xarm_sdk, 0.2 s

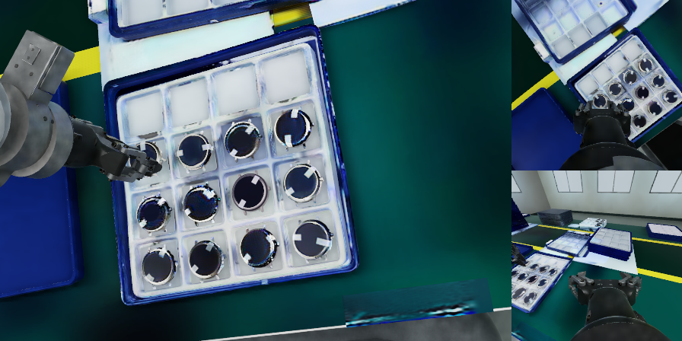R 296 -344 166, 77 21 -60, 27 -96 1, 102. L 310 120 38, 7 -6 -100, -60 -80 0, 45. Camera 114 -225 697, 22 29 -93, -12 -94 -32
right.set_servo_cartesian([295.7, -343.7, 165.7, 179.2, -53.1, 16.5])
right.set_gripper_position(850)
left.set_servo_cartesian([309.8, 120.0, 38.3, 179.8, -5.2, -36.7])
left.set_gripper_position(373)

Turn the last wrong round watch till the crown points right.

left.set_servo_cartesian([310.1, 120.5, 44.6, 178.5, -7.0, -51.7])
left.set_gripper_position(310)
